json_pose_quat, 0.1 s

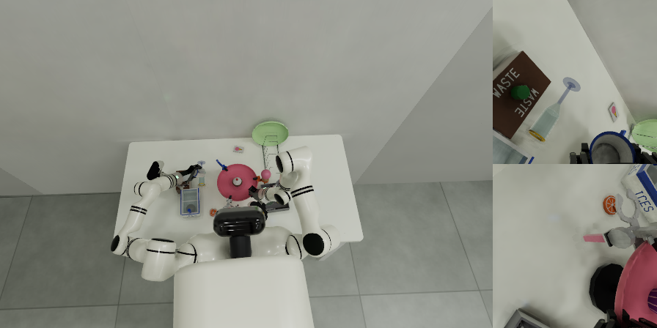R 334 -68 115, 37 35 -86, 64 57 51, 6. L 450 185 171, 52 -47 -71, 44 -56 70, 49. Camera -187 -10 1438, 46 -3 -89, -9 -100 -1
{"right": {"position": [0.334, -0.068, 0.115], "rotation": [0.103, 0.393, 0.881, 0.242], "gripper": 0.006}, "left": {"position": [0.450, 0.185, 0.171], "rotation": [0.340, 0.864, 0.326, 0.175], "gripper": 0.049}}

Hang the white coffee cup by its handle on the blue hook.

{"right": {"rotation": [0.103, 0.392, 0.882, 0.242], "gripper": 0.000}, "left": {"position": [0.459, 0.173, 0.180], "rotation": [0.361, 0.813, 0.429, 0.157], "gripper": 0.007}}
